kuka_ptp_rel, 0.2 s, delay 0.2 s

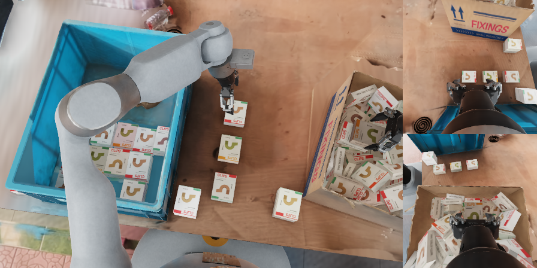R joints -110 -43 36 75 66 5 -59, 498 -419 171, 8 32 -94, 97 -25 0, 90. L joints 139 77 -88 -64 -57 29 60, 577 -18 155, -3 -26 -96, -100 7 1, 101. Camera 82 34 1177, 34 4 -94, 11 -99 0

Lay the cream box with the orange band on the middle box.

R: PTP_REL {A1 -0.08, A2 0.02, A3 -0.03, A4 0.02, A5 -0.02, A6 0.04, A7 0.07}
R: GRIP(85.2)
L: PTP_REL {A1 -0.85, A2 -0.38, A3 -0.01, A4 -0.45, A5 -0.10, A6 0.22, A7 0.45}
L: GRIP(101.6)
